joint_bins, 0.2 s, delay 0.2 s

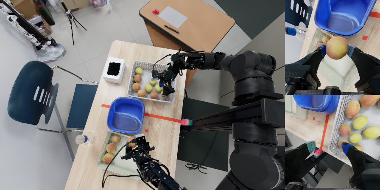R joints 7 38 -11 106 63 -8 -82, 254 -124 164, 18 47 -87, 24 -87 -42, 69. L joints -41 -57 63 84 -27 -26 17, 358 176 144, 52 -40 -76, -84 -38 -38, 50. Camera 314 132 850, 6 -29 -95, -98 -20 0

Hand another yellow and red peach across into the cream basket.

129 146 112 117 127 127 134 186 120 138 135 100 150 132 136 49
